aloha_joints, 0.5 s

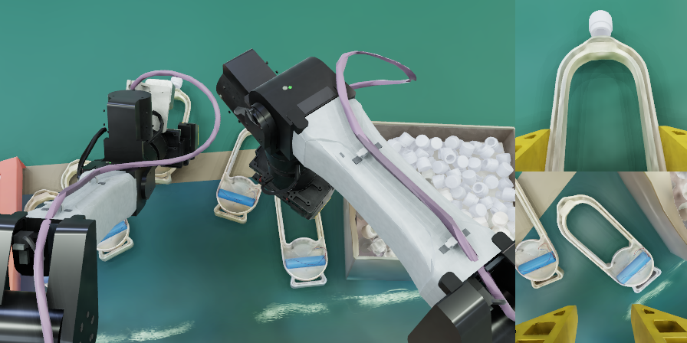R joints 31 116 112 -85 8 75, 343 -51 155, 8 -11 -99, -70 -72 2, 35. L joints -8 121 72 8 3 1, 532 140 35, 73 -17 -66, -20 -98 3, 68. Camera 57 24 806, 44 -4 -90, -9 -100 0
[-0.147, 2.115, 1.249, 0.137, 0.059, 0.017, 0.72, 0.536, 2.024, 1.948, -1.484, 0.132, 1.308, 0.37]

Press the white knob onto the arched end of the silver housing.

[-0.153, 2.190, 1.295, 0.175, 0.001, -0.008, 0.58, 0.536, 2.024, 1.948, -1.484, 0.132, 1.308, 0.38]
